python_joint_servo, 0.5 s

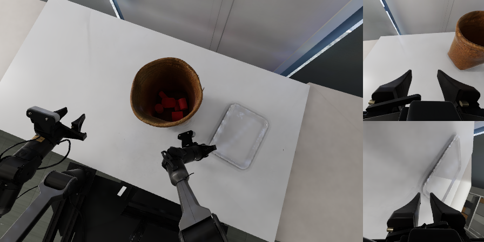R joints 50 114 -62 -45 61 40, 315 -163 42, 38 -52 -77, 46 -61 64, 23. L joints 2 43 -35 2 36 -2, 243 313 245, 79 9 -60, 4 -99 -10, 62. Camera 243 -74 843, 18 7 -98, 37 -93 0
right.servo_j([0.871, 1.987, -1.080, -0.786, 1.062, 0.692])
right.gripper.move(0.023)
left.servo_j([0.035, 0.752, -0.617, 0.029, 0.628, -0.031])
left.gripper.move(0.062)

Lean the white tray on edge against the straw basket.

right.servo_j([0.824, 2.041, -1.057, -0.842, 0.986, 0.732])
right.gripper.move(0.022)
